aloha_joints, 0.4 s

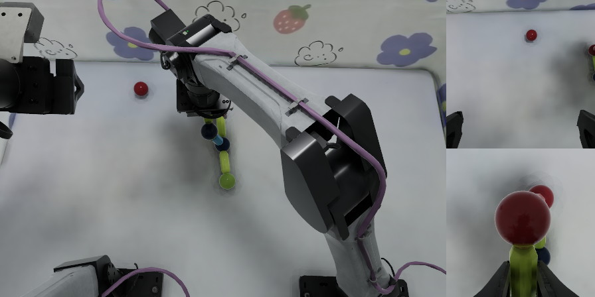R joints 41 127 110 -69 4 36, 350 56 111, 11 0 -99, 7 -100 1, 18. L joints 12 75 91 -78 6 12, 279 271 317, 47 -1 -88, -3 -100 0, 90. Camera 45 -3 726, 34 4 -94, 4 -100 -3
[0.210, 1.305, 1.580, -1.369, 0.104, 0.209, 1.00, 0.713, 2.212, 1.926, -1.196, 0.075, 0.635, 0.21]

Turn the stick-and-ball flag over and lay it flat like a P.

[0.210, 1.305, 1.580, -1.369, 0.104, 0.209, 1.00, 0.556, 1.971, 1.574, -0.846, -0.306, 0.502, 0.05]
